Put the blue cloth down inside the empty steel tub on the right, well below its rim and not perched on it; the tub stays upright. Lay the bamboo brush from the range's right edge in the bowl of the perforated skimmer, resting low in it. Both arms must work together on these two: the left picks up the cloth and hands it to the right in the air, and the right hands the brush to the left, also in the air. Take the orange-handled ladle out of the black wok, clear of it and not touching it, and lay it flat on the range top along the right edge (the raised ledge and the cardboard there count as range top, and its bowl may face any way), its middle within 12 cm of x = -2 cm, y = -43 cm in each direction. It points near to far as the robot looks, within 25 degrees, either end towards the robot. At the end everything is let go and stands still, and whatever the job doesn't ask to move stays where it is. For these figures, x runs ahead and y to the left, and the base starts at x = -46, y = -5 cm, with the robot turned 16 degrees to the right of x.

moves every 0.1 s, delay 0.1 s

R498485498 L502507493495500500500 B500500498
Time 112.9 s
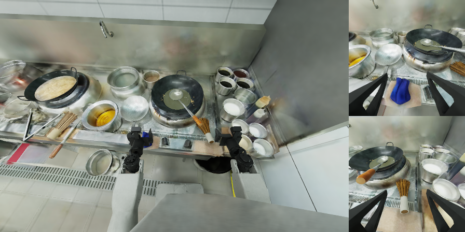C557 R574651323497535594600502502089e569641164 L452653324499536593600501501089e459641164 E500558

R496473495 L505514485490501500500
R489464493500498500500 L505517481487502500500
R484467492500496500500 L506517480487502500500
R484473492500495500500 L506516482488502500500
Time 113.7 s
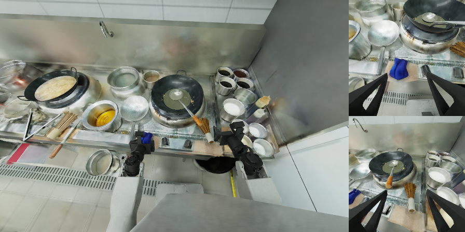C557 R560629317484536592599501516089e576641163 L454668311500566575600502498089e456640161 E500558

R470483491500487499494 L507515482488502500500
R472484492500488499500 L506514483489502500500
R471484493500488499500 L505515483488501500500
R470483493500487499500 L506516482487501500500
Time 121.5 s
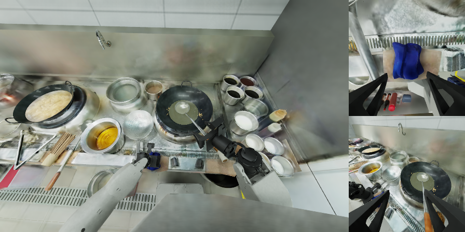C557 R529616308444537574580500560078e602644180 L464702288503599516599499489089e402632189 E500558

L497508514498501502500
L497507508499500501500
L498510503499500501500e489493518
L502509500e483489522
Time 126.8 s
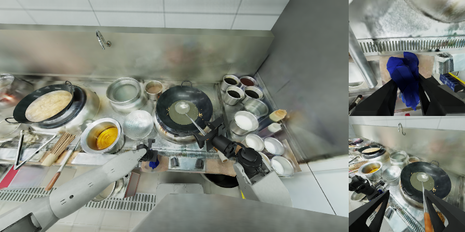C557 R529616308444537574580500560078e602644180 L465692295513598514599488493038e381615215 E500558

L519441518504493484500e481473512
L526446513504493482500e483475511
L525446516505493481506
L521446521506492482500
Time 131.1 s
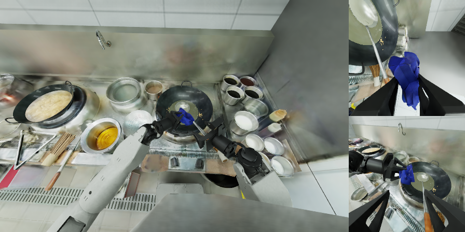C557 R528616308444537574580500560078e601645182 L513629331576528559522404518037e412641212 E500558

R484519521
R486515522
R489510517
R490507513e499503515
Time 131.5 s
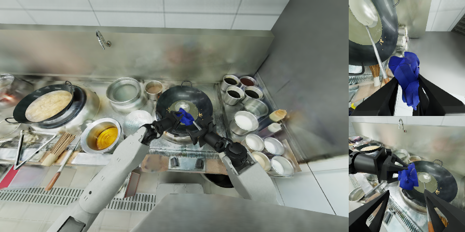C557 R522624315443538573579500561078e600647187 L513629331576528559522404518037e412641212 E500558

R492505512e501502515
R492504511
R495503508
R496502507
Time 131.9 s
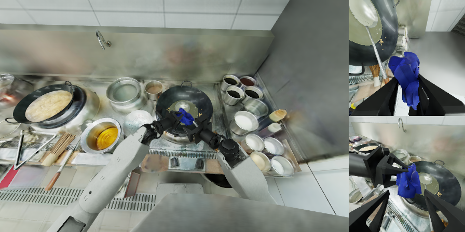C557 R520626319444538574579499561078e599648191 L513629332575528559522404518037e412641212 E500558

R495501506
R495501507
R495501507e502500510
R495501506e504499510
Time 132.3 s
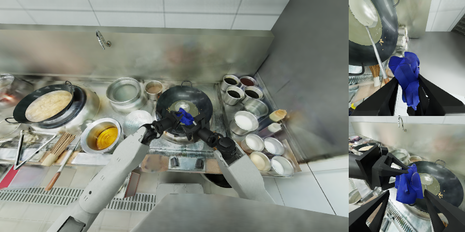C557 R518627321444538574580500560078e598648194 L513629332575528559522404518037e412641212 E500558

R497500505
R500500503500500500495
R500500501500500500495
R500499501500500500492
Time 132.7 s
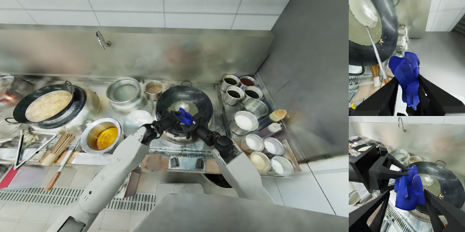C557 R517628322444538574579500561073e598649196 L513629332575528559522404518037e412641212 E500558

R500499501500500500492
R500499500500500500492
R500499500500500500492
R500499500500500500492
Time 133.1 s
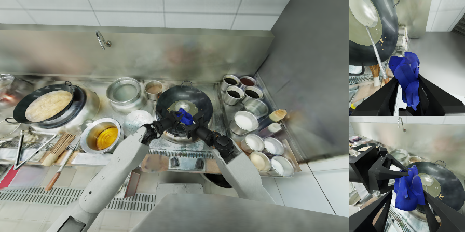C557 R517628322444538574579500561062e598649196 L513629332575528559522404518037e412641212 E500558

R500499500500500500492
R500499500500500500492
R500499500500500500492
R500499500500499500492
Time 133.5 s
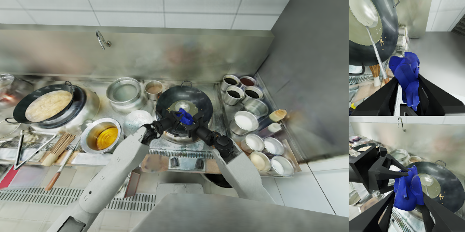C557 R517628322444538574580500560049e598649196 L513629332575528559522404518037e412641212 E500558

R500499500500500500492
R499499500500500500492
R500499500500500500492
R500499500500500500492
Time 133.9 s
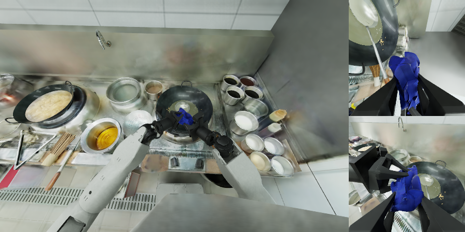C557 R517628322444538574579500561041e598649196 L513629332575528559522404518037e412641212 E500558

R500499500500500500495
R500499500500500500492
R500499500500500500495
R500499500500500500495
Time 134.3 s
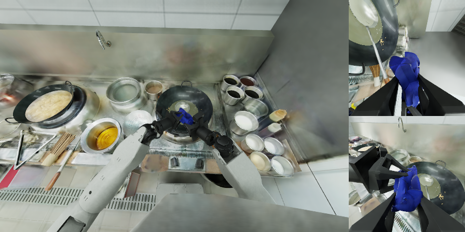C557 R517628322444538574579500561039e598649196 L513629332575528559522404518036e412641212 E500558

R500499500500500500506
hold
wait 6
L500499500500500500540
L500499499500500500540
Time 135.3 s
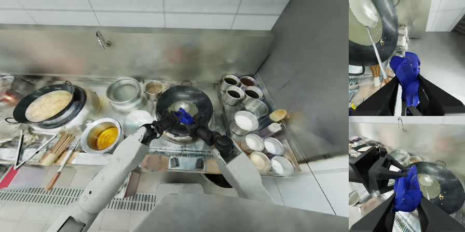C557 R517627323444538574580499560039e598649196 L513629332575528559522404518048e412641212 E500558

L500499500500500500540
L499500500500500500522
R500498500 L499501500500500500510
R500497500
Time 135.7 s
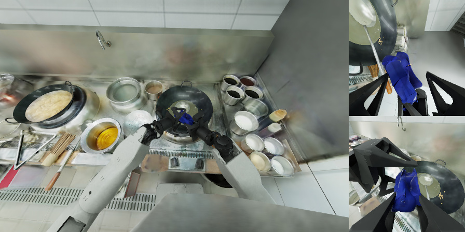C557 R517629323444538574580499560039e598649196 L513628331576526559521404516088e412641212 E500558

R500498500
R499498499
R500498500
L488496492
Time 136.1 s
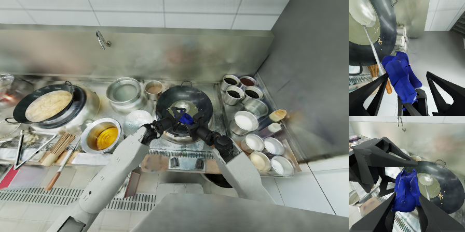C557 R517628323444538574580499560039e598649196 L513628331576526559521404516088e411640211 E500558

L477492483
L479494483e490493476
R514501506498503499500 L483493478502497501500e497496467
R529502512496506499500 L484488475504493500500
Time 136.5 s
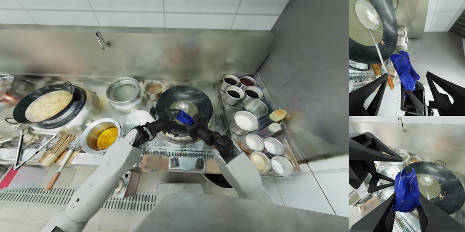C557 R517628323444538573580500561038e599648196 L504625328574527562522404515088e407638204 E500558

R527501511496506499500e507497503 L489491475503495500500
R525502509496506499500e508497504 L500496485504495500500
R527503509494506499500 L505497497506491501500e518507483
R537502515495508498500 L510493498507490500500e526511483
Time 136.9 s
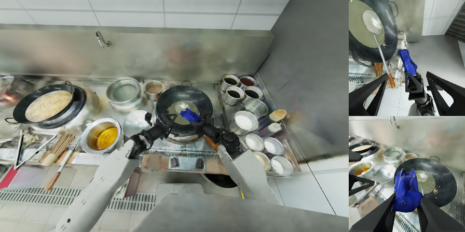C557 R529629327450544575584504553038e600648197 L501624322566524571524403511088e408637194 E500558

R526500512497506499500 L513493494504494498500
R522501510496505500500 L508496496503496499500
R527502512494506500500e508498509 L504495499504495500500
R536501516495509499500e531490517 L505494499505494500500
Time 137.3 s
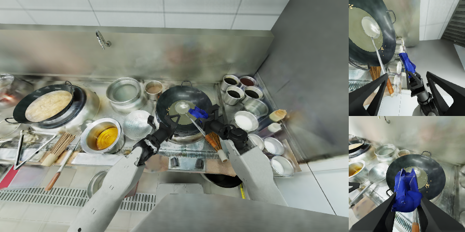C557 R540629331458549576589507545038e602648199 L504623321560520577523403507088e415640190 E500558

R526500512497505498500 L507495497503497499500
R528501511497505497500 L505497497
R531502513495507499500 L501497499
R535503515494507499500e540481518 L500496500
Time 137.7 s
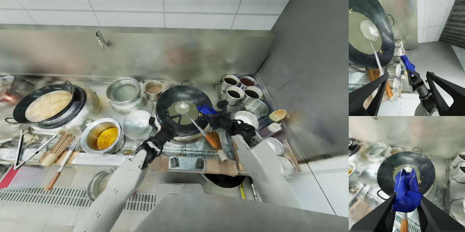C557 R550630336464553577593509536038e612644204 L506623320559518579522403506088e417641189 E500558

R530501513497505497500e536482515 L500496500
R531500513498505497500 L500497500
R531501513496506498500 L500498500
R534504514494508499500e523485514
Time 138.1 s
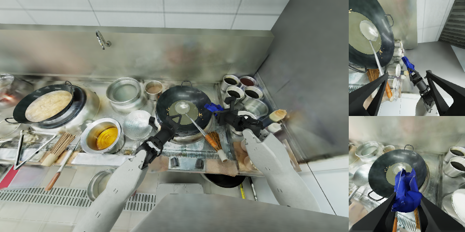C557 R562631340471558576595510529038e623639209 L506622320559518579522403506088e417641189 E500558

R527502512496506498500e527483513
R531500513497505497500
R533501513496506498500
R536504515495508499500
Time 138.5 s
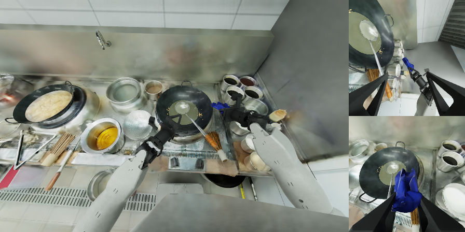C557 R574632345479563575598509520038e630635213 L506622320559518579522403506088e417641189 E500558

R526503511497505499500e520484510
R527502511497505499500e524481510
R535502513496506498500
R540503516495508497500
